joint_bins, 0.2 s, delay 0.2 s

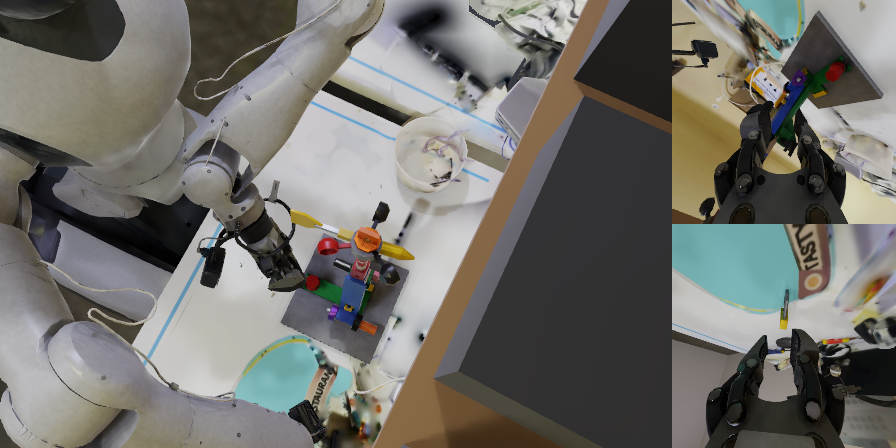R joints 26 -67 -80 -71 16 -30 44, 419 -408 89, -18 -24 -95, 84 -54 -3, 30. L joints -7 -90 29 -110 65 -12 -71, 348 -94 175, 64 -27 -72, -35 73 -59, 27. Camera 508 -254 1199, -13 26 -96, 90 44 0

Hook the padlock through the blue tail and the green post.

125 126 127 131 130 130 132 63 128 128 128 128 128 128 128 59
